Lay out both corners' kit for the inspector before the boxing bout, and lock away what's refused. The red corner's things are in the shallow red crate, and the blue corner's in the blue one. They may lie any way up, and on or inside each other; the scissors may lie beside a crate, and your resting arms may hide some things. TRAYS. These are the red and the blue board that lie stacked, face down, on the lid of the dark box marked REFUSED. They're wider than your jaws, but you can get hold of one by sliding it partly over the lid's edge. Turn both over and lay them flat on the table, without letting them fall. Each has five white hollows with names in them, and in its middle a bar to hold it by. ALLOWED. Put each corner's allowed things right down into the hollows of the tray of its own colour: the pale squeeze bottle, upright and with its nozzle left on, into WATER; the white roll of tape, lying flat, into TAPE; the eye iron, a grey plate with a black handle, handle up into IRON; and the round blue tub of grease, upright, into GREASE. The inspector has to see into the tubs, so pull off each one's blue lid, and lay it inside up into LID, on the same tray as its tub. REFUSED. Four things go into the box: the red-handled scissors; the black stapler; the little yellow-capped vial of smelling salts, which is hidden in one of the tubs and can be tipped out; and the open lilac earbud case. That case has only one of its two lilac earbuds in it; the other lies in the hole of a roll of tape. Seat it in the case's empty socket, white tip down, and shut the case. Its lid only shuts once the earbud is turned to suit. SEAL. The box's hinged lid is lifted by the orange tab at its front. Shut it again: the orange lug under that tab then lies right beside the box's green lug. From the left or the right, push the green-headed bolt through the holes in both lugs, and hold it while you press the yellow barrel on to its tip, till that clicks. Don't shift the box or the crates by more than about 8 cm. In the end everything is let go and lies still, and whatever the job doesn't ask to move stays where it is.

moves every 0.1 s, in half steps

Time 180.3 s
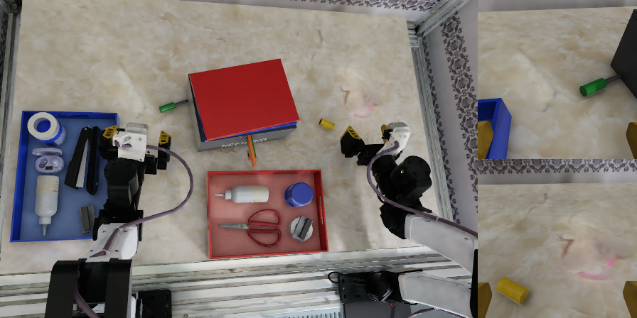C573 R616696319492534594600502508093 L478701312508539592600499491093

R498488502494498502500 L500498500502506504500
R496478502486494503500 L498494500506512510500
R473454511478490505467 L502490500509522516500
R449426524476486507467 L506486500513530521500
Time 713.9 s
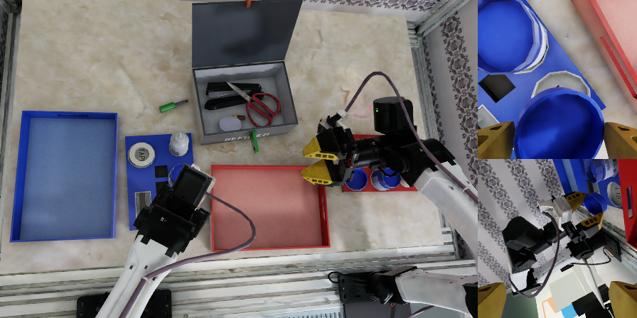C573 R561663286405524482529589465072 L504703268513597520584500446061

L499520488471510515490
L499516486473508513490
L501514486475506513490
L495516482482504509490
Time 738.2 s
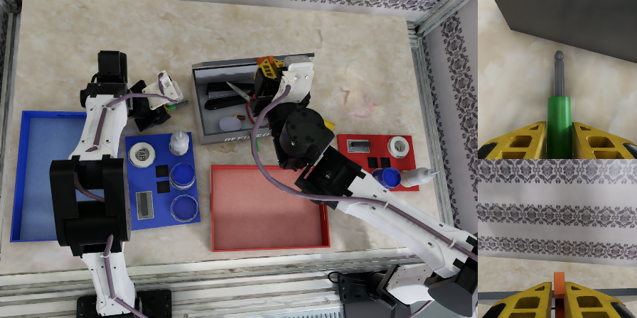C573 R539645329485515598599500515007 L493714331557578525543498410016

R512572406464496490500 L500458510510500500490
R512572410466496490500 L500476506506500500490
R512580412464496490500 L500496500
R512590412464494490500 L500508498
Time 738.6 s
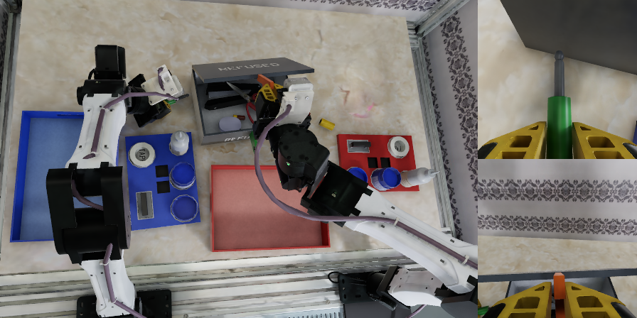C573 R540651320486526595599501514007 L493709332557577528543502410016

R512590416464494488500 L500508498
R512598420462492488500 L500508498
R512606422463492486500 L500508498
R511604428465492486500 L500508498
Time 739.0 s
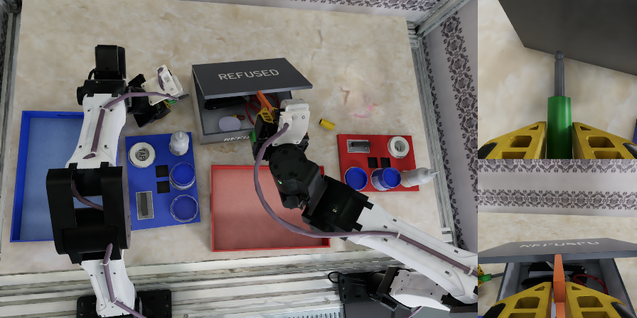C573 R542661311486537592599501514007 L493709332557577528543502410016

R511614432463492486500 L500508498
R513616439460494488500 L500508498
R512606447464494490500 L500508498
R512610453464496492500 L500508498
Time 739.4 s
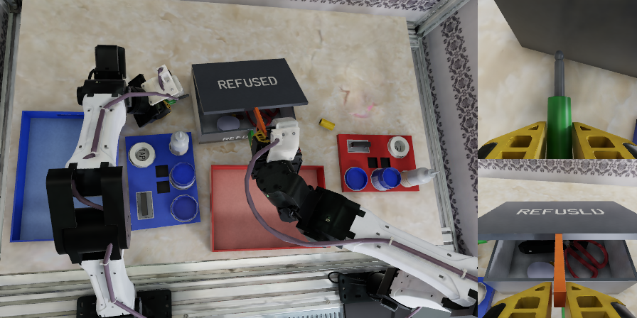C573 R542673304487550586599499516007 L493709332557577528543502410016

R512610458466496492500 L500508498
R512600466468496493500 L500508498
R511586474472496495500 L500508498
R509566482478498497500 L500508498
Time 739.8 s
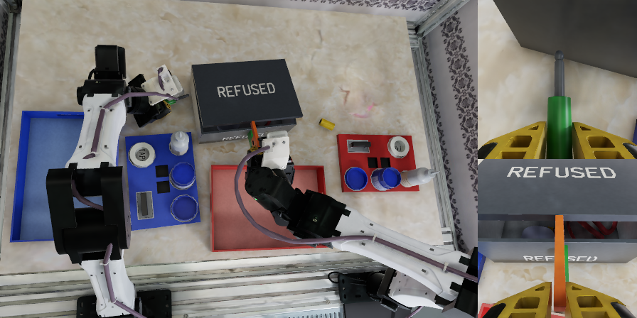C573 R543687299488562578599498517007 L493709332557577528543502410016

R509542488486498497500 L500508498
R508534492488498497500 L500508498
R508526492490498498500 L500508498
R508526494490498498500 L500508496
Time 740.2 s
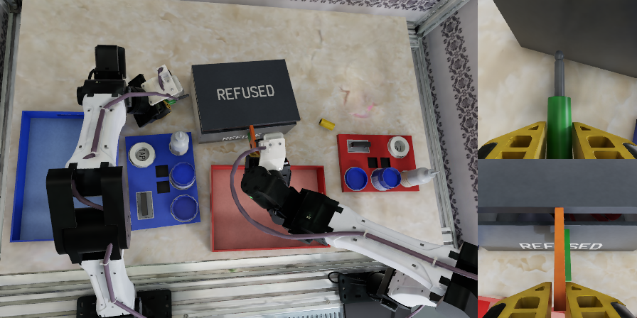C573 R543693299489566574599499516007 L493709332557577528543502410016

R508522494492498498500 L500508496
R508520494492498498500 L500508496
R508518496494496498500 L500508496
R508520496492496498500 L500506498
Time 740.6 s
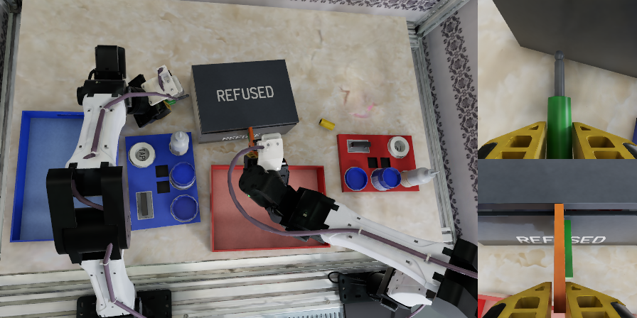C573 R543696298489569572599499516007 L493709332557577528543501410016

R508516496494496498500 L500506498
R508510496
R508504496
R508500496
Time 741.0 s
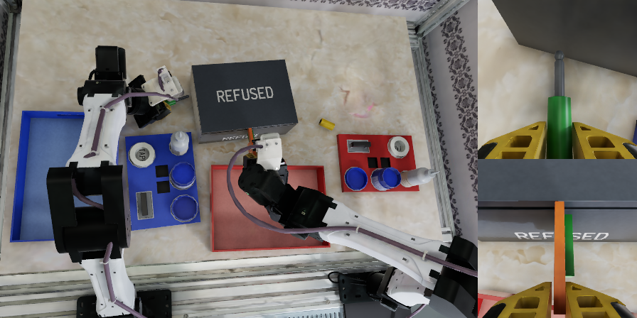C573 R543698298489570570599499517007 L493710332557577528543501410016

R508500496
R508498496
R508498496
R508496496
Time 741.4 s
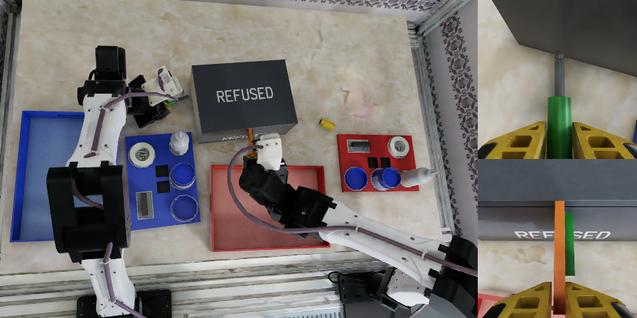C573 R543699298488570570599500517007 L493710332557577528543501410016

R508494496
R508494496
R508494496
R508494496
R508494496
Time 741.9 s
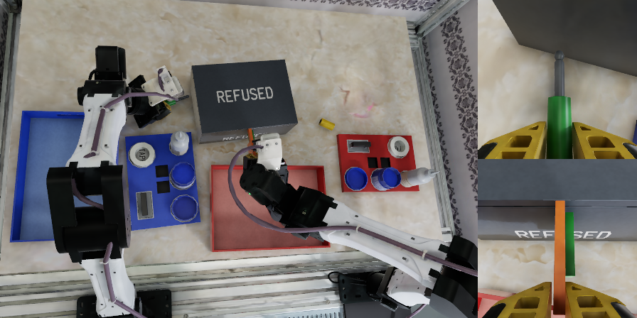C573 R543699298487571570598500518007 L493710332557577528543501410016

R506494496
R506494496
R504494498
R504494500
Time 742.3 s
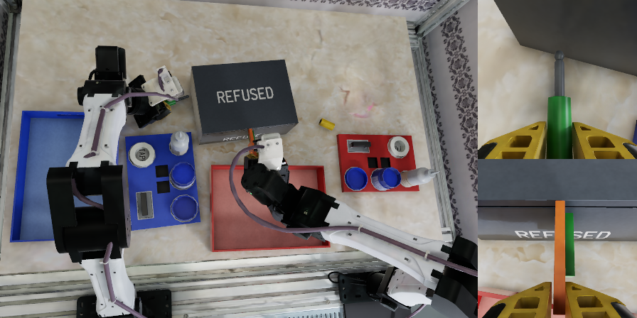C573 R543698298487571569598500519007 L493710332557577528543501410016

R504496500
R504496502
R504498502
R504498502
R504498502
R504498502
R504498502
R504498502
R504498502
hold
R502500502502504500517 L494474498
R502498502502502500517 L488450497
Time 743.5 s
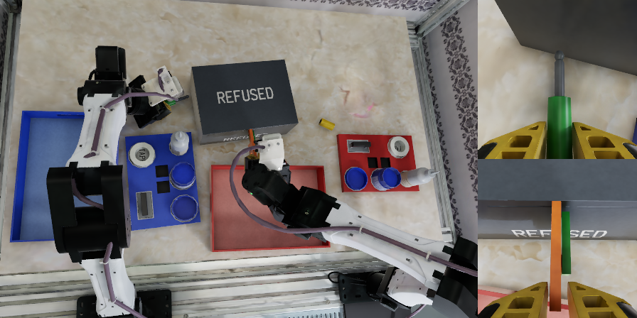C573 R545698298490571569598497518018 L493710331557578527543500410016

R498498502502502502511 L484420497504502500490
R488496503502500508500 L484390501508502500490
R488496503502500508500 L484374505512502501490
R489480485502500506500 L490364494516504501490
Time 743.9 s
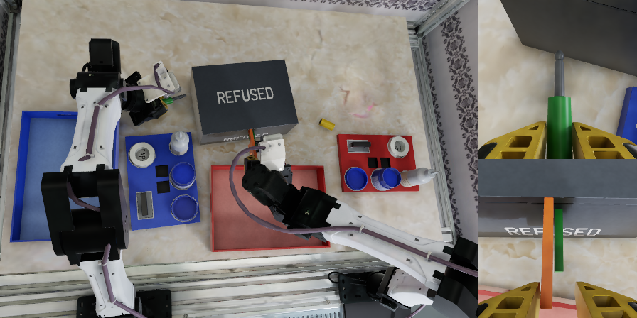C573 R546698297491572569598496518023 L491703330557578525543498410016

R491466468502498506500 L499362482518506501490
R494458462500498506500 L510366464520510501490
R498462464 L518368457522512499490
R503474470498500502500 L524372451524512499490
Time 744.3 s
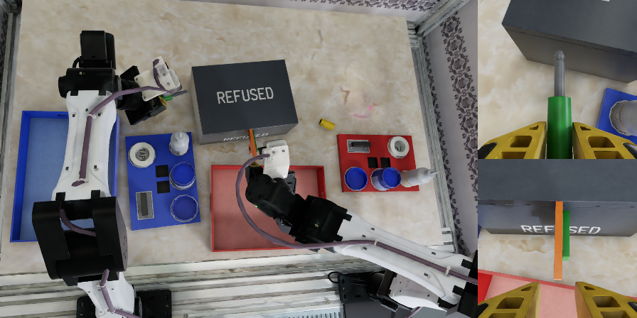C573 R545691293488570570598498519023 L491689327556577528540504408016

R503490480 L522402459518510499490
R512486495498488502515 L524412451516510497490
R524480507498478502515 L530414447516512497490
R522480511498474502508 L531418445514512497490
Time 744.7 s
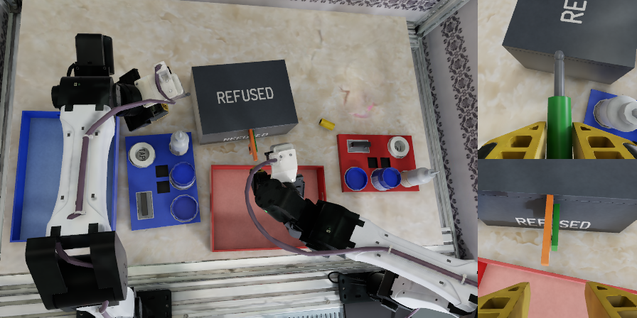C573 R550689291487570570597495523038 L492680321556576531537510408016

R527480527498468506500 L538424452518514497490
R533490532498462506500 L542440454520514497490
R537500530498460506500 L544458458516512497490
R535500532500458508500 L556464456522514495490
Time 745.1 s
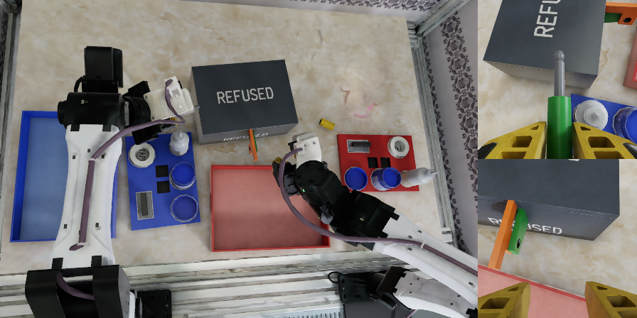C573 R562688296481572567594494533038 L498676313558576529532511406016

R529498531502454510500 L566462459532516495490
R533500534502454510500 L576462455540518496490
R534502536504454510500 L576456465542516496490
R532502536503452512500 L569454477544512496490
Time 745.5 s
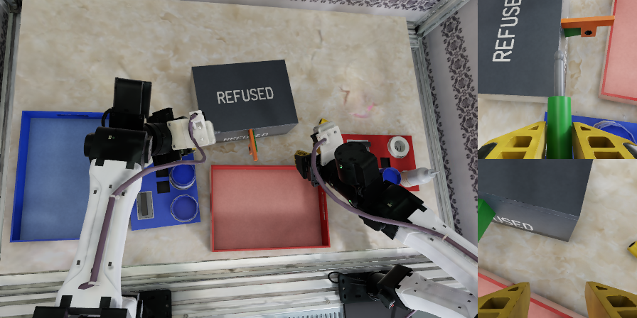C573 R575690302474573563590495544038 L509678302562573528522518404016

R530504535505452512500 L561456485542508496490
R528504535505452512500 L548466496538504498490
R528504535507452512500 L538472510534502498490
R528508535507452512500 L531478517532500497490
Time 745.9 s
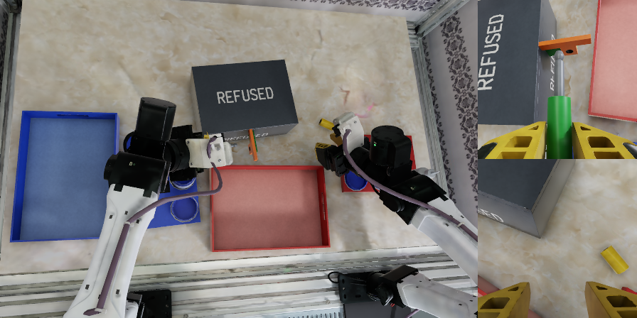C573 R587692308466573559584495554038 L517680297564571530516526405016

R530520537506450510500 L535494520530498497490
R530530537502450510500 L543504520532500497490
R530528541504450510500 L547506524532500495490
R528518547507448512500 L539502532532498493490
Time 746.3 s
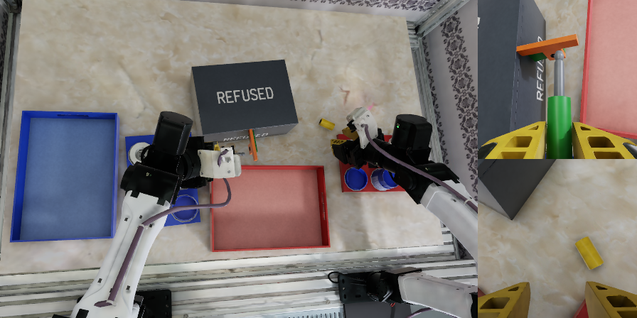C573 R599699313459575552575496565038 L523688294564570531512530406016

R526516547507446514500 L528500539530496493490
R520520541505448514500 L520502539526496495490
R503514524503456514500 L516494537522496495490
R491516516503458514500 L512500535520496495490
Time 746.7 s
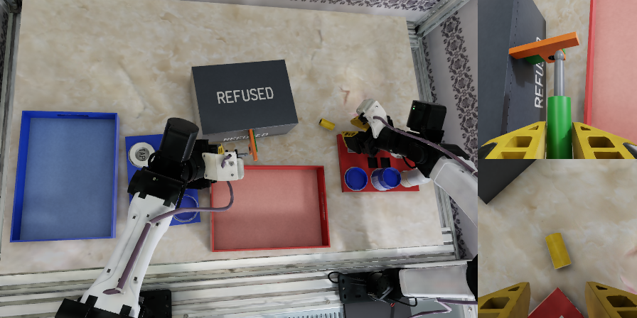C573 R607702319451574546564495577038 L525693296565568534512535407016

R485516513501460516500 L508504536518494495490
R489520518501464516500 L504510534516494497490
R493520514499468516500 L505508532516494497490
R488514507499474516500 L505494532518494495490
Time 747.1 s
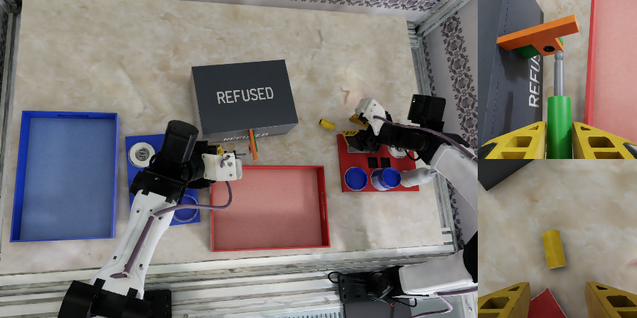C573 R608705322446574539553494584038 L525698296565568534513535407016

R482508505499478518500 L505490532518496495490
R478506505497482518500 L505488532516496495490
R480506505497484518500 L505490530516496497490
R480508507497486518500 L505494528514496497490
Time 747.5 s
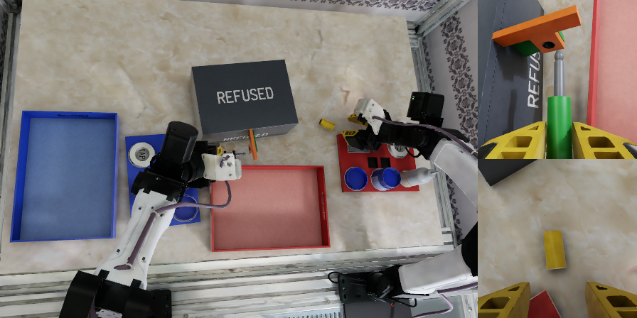C573 R608706322444574537548493587038 L525701297565568535513536408016

R480508505497486518500 L503494526514496497490
R482508505495488518500 L503490526514496497490
R482504505495490518500 L503484526516496497490
R482502505497492518500 L503478526516496497490
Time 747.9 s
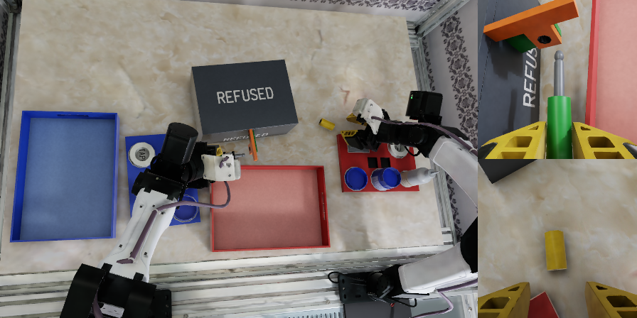C573 R608707322443574535546493589038 L525703297565567535513536408016

R484502503497492518500 L503478526514496497490
R482502503497492518500 L503478526514496497490
R484502503495494518500 L503478524514496497490
R486496501497496514500 L501480522512496497490
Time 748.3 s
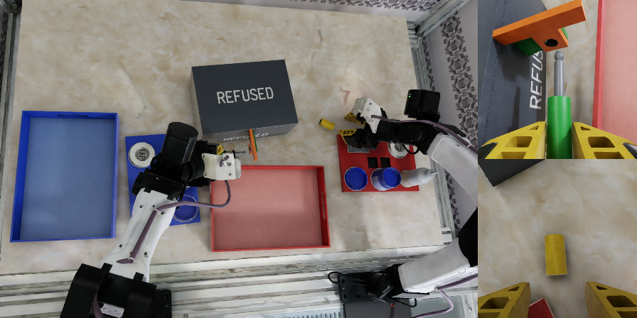C573 R607708323439572533544496590038 L526701299565566538513539409016

R490492500500496510500 L501484516508496496490
R492492498500498506500 L500490510506496498490
R496496500 L500494506
L500496502
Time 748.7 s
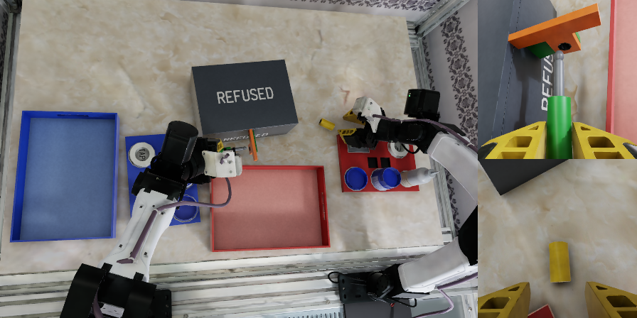C573 R606707323436570532543498590038 L526700301565564541515542410016

hold
hold
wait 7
R490514504500496500500 L504502498500502500490
R480528507500494500500 L510506496
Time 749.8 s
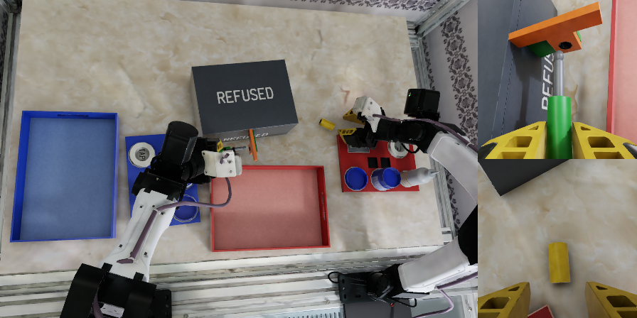C573 R605708323436570532543499590038 L526700301565564541516542410016

R476536509500492500500 L512508497500504500490
R474534509502492500500 L514512499
R479516513506494498500 L512514503
R485500515510496498500 L512520503
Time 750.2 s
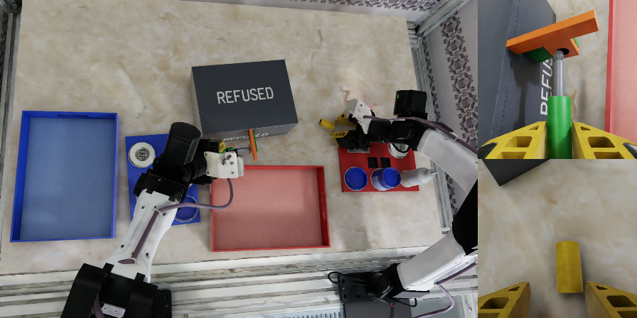C573 R603713323435571527541503591038 L527700301566563541515543411016

R491494514510498498500 L510522500
R493494512510498498500 L506524500
R489500512508498498500 L504522500
R487508511506498498500 L502520500
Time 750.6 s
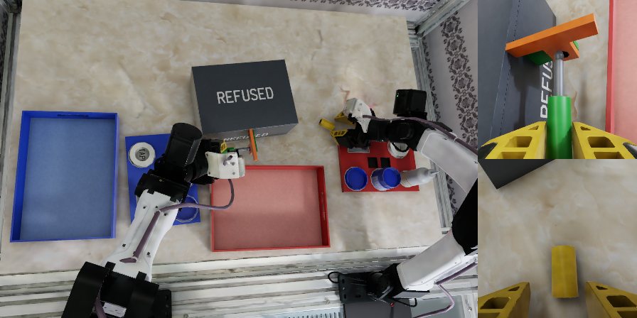C573 R602713324435570529540500592038 L528700301566563541515543411016

R483514511 L502520500
R486520509 L502522500
R488520509 L502518500
R492516508 L502510500
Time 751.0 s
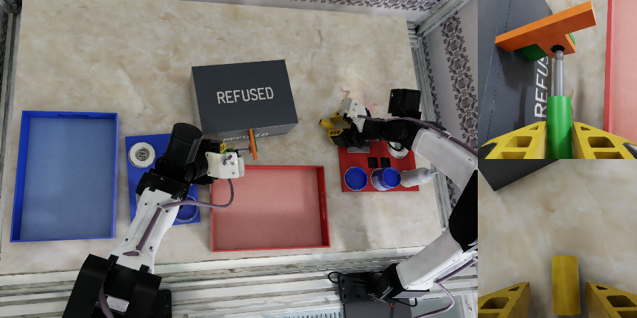C573 R600715324434570528539500592038 L528703301565564540514542410016

R492516508
R492518508
R492518506
R494516504
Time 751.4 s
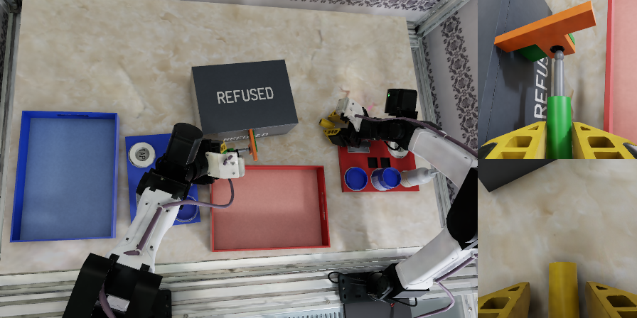C573 R599716325434570529539499592038 L528703301565564540514542410016

R496512502
R498508502
R498510500
R498510500
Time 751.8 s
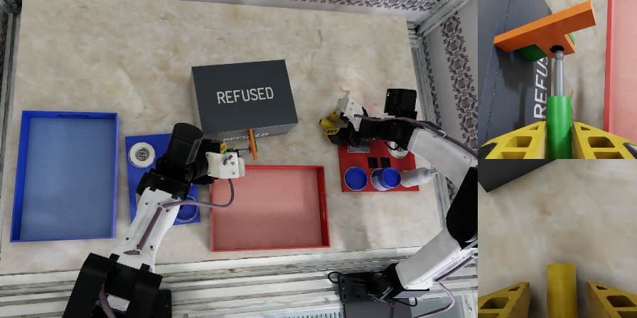C573 R599716326434570529539499592038 L528703301565564540514542410016

R498510500
R498510498
R500508496
R500506494
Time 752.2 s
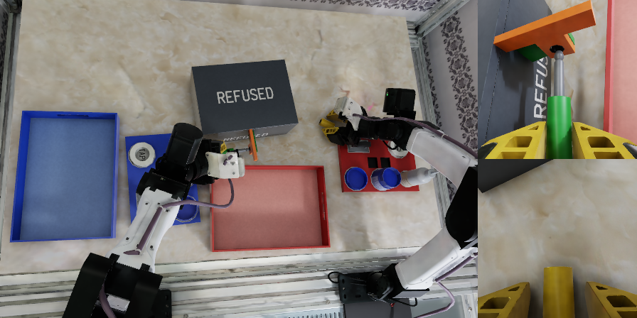C573 R599717327435570530540498592038 L528703301565564540514542410016

R500506494
R500506492
R500504494
R500502496
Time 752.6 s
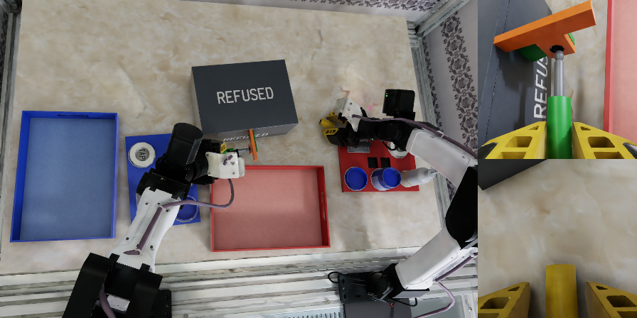C573 R599717326435570530540498592038 L528703301565564540514542410016

hold
hold
R500500498500500502462 L502500500
R500500498500500502462 L504500502
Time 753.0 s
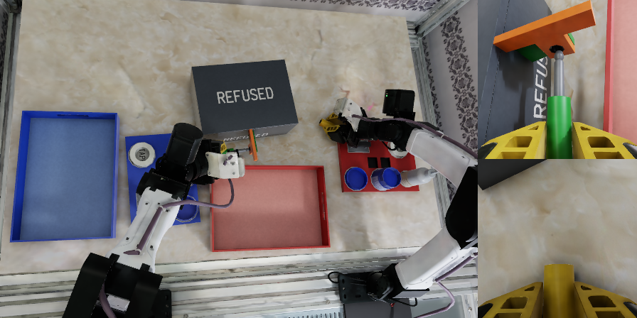C573 R599718326435570530540498592019 L528703301565564540514542410016

R500500498500500502481 L506500502
R500500498500500500481 L506498504
R500478498500500500481 L506496506
R500456498 L508494508502500498490
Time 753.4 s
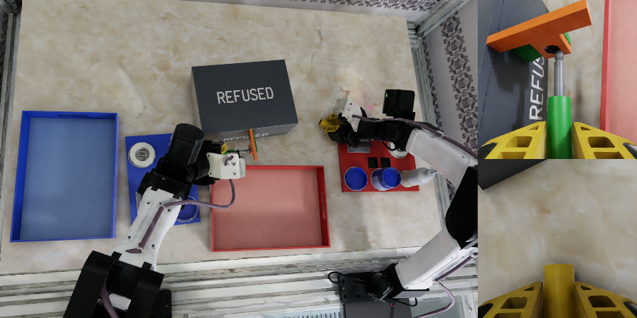C573 R599718326435570530540498592019 L529704300565565539514541410016

R505436488504496500490 L508494508
R511416480508492500490 L508492508
R504400464520484499490 L508488508
R492392452528476499490 L508488508
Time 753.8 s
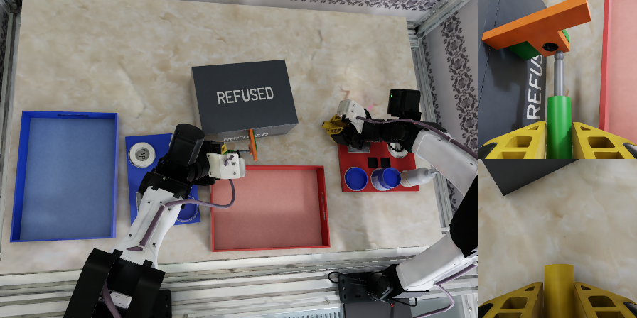C573 R599711322435571528537496593019 L529705300565565539514540409016

R485400439530472499490 L508488508
R467416434530470499490 L508488508
R451430432530468499490 L506488508
R441438433530468501490 L506488508
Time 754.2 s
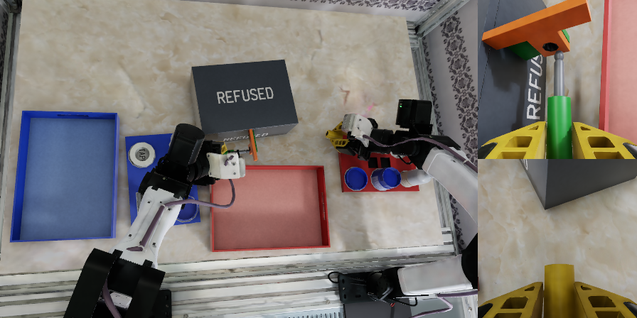C573 R595703312433569528525485596019 L529705300565565539514540409016

R426444447532466501490 L506488508
R420450458536468502490 L506488508
R415454468538470502490 L506488508
R413464482540472502490 L506488508
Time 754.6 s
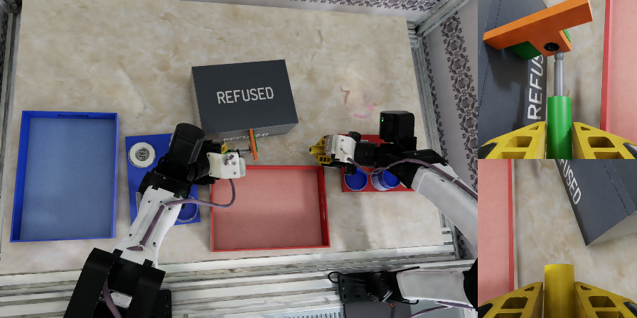C573 R582701302429567522508477597019 L529705301565565539514540410016

R414470498542474502490 L506488506
R419476510542476500490 L506490504
R443476517536486502490 L504492502
R453486526532488501490 L504492502
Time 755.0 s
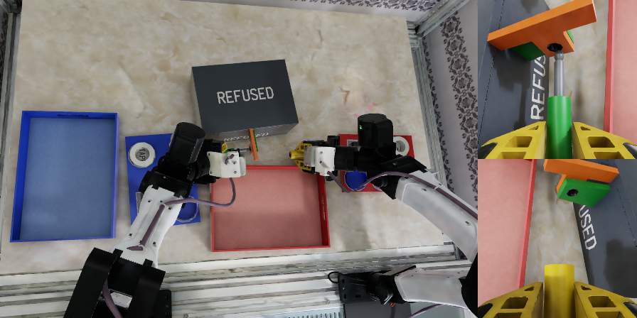C573 R570700300425563521496464593019 L529704301565565540514541410016

R461498530528490499490 L504492502
R461506530524490499490 L504492502
R461500528524490499490 L504494502
R466490533524492501490 L504494502
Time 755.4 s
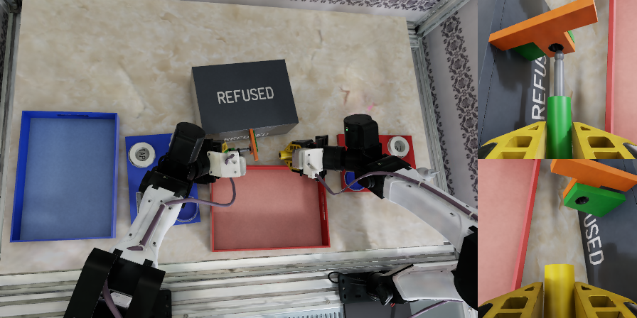C573 R565705300425563520491460591019 L529704301565565540514541410016

R470482533524492501490 L504494500
R478476533522494501490 L504494500
R480476533522496501490 L504496500
R480480535520496501490 L502496500
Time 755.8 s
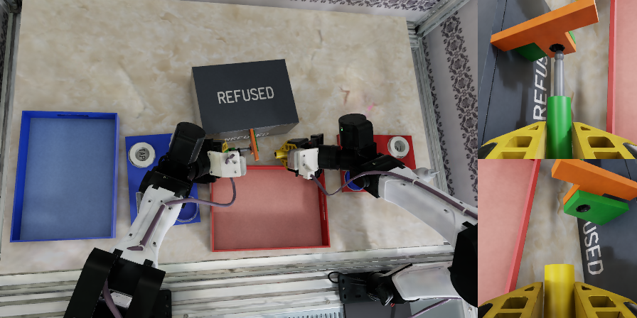C573 R563705301424562520489457589019 L529704301565564540514541410016

R478484535520494501490
R476488535520494501490
R481484531518494501490
R483476527518496501490
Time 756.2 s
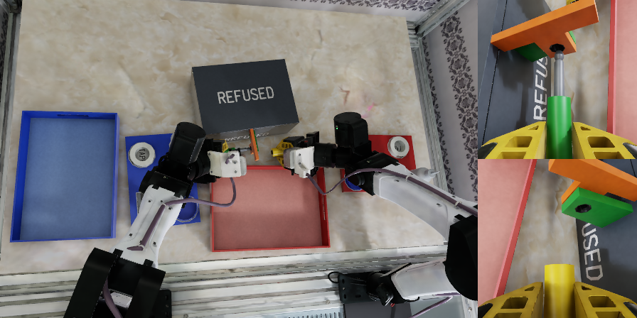C573 R561707303424562520487455588019 L529704301565564540514541410016

R485474525516496501490
R487472525516498503490
R487472525514498503490
R489472526514498503490
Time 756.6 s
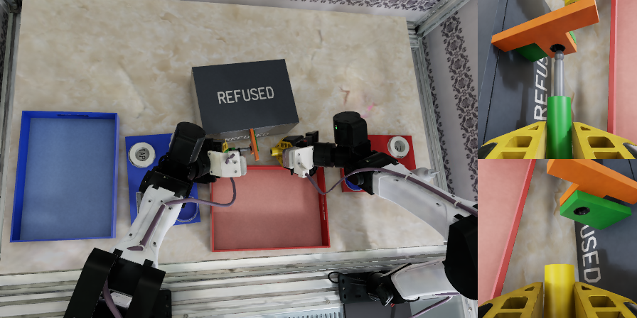C573 R561707304424562521486453587019 L529704301565564540514541410016

R489474522514498503490
R493484514510500500490
R498492506
R500494504
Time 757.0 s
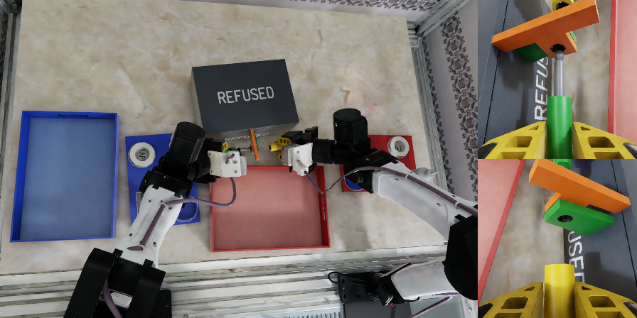C573 R560705306424561523486450585019 L529704301565564540514542410016

R502494504
R500494504
R500494502
R500494502
R500496500
R500496500
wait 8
L494500498
L488500499
L488502499
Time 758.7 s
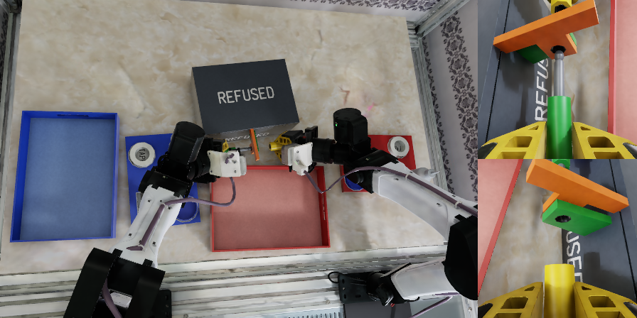C573 R559705306424560524486449585019 L530703301567563539514542410016

L488500499
L482508497498494506490
L482510495496494508490
L484508493496496508490
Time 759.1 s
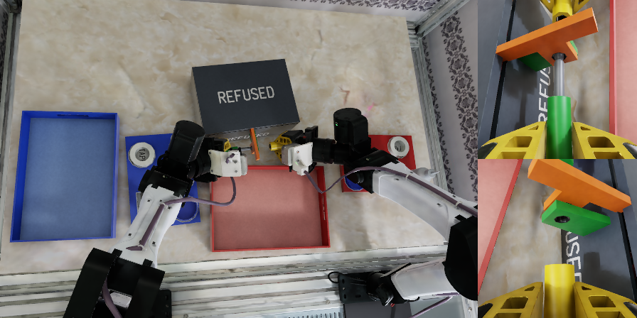C573 R559704306424560524486449585019 L530702302569561539514542410016

L484508493498496508490
L482510493498496508490
L482512493496494508490
L480514493496494510490
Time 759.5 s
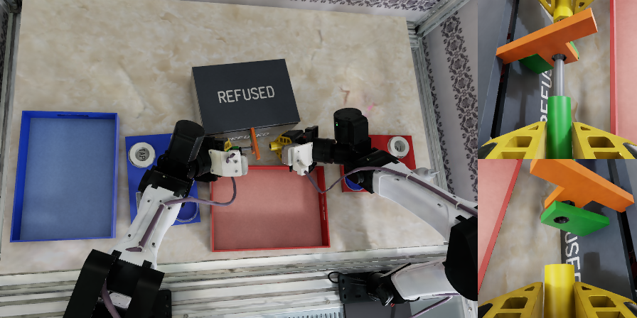C573 R559704306424560524486449585019 L531701302569560539514542411016

L480514493496494510490
L480516493496494510490
L482520493494494510490
L482524493492494510490
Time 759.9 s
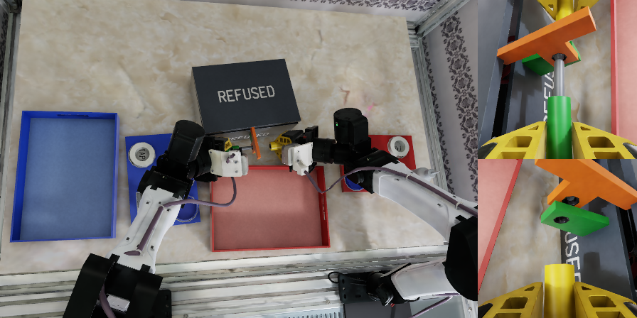C573 R559704306424560524486449585019 L530700302569560540513543411016

L482524493492494508490
L486520495494496506490
L490516496496496504490
L494512496
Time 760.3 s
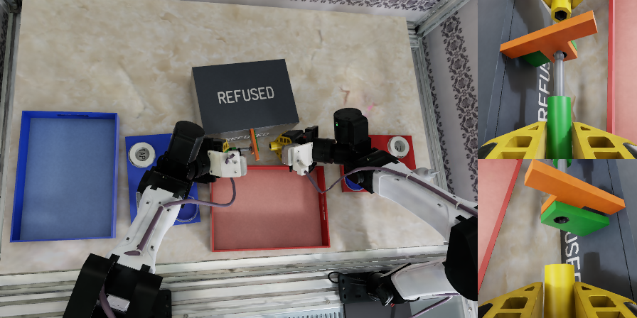C573 R559704306424560524486449585019 L529701301567563540514542410016

L496510496
L496510496
L498508496
L498504500
